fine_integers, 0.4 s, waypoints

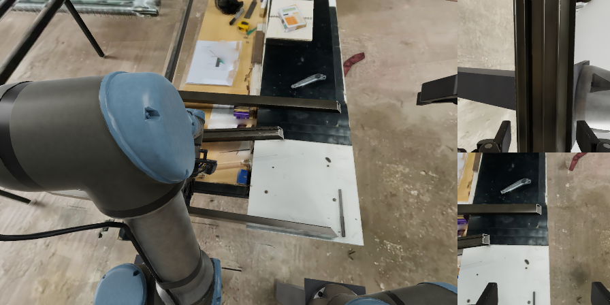R 370 -310 442, 50 2 -87, 1 -100 -1, 88. L 224 213 23, -87 2 -48, -48 1 88, 66. Camera 75 4 773, 44 10 -89, 12 -99 -5
37017,-30963,44181,-30180,-110,-8099,8760,22380,21314,2275,15522,-15941,-9372,6563

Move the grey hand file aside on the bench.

36819,-30988,43181,-30180,-110,-8100,8760,23398,21241,2875,15517,-16000,-9317,7408
